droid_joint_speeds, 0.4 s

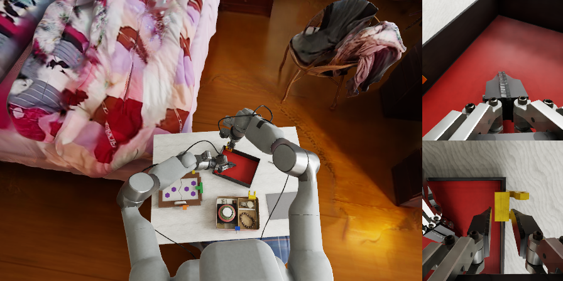R joints 36 84 -119 48 91 -33 -42, 639 -80 98, 6 12 -99, 90 -44 0, 24. L joints -12 -73 95 -55 -76 -15 32, 557 -99 42, 11 -80 -59, -99 -12 -1, 0. Camera 49 49 1391, 44 -2 -90, -6 -100 -1

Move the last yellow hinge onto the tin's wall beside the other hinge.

[-0.06, 0.02, 0.00, -0.06, 0.00, 0.02, 0.00, 0.77, 0.00, 0.00, 0.00, -0.01, 0.01, 0.00, -0.02, 1.00]
